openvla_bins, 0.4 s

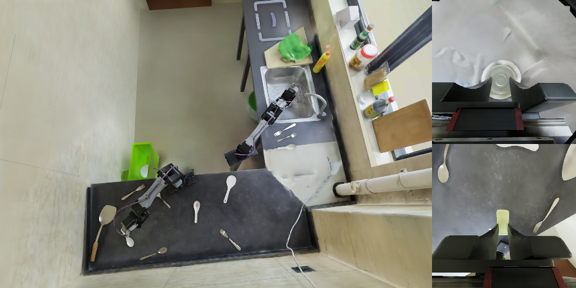R -439 444 1428, -24 53 81, -80 -58 14, 20. L 578 -366 1928, 44 -36 82, 79 60 -15, 44. Camera 1632, 0 -26 -97

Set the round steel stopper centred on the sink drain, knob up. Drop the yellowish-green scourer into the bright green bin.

102 102 139 128 134 148 52 128 128 128 129 128 129 130
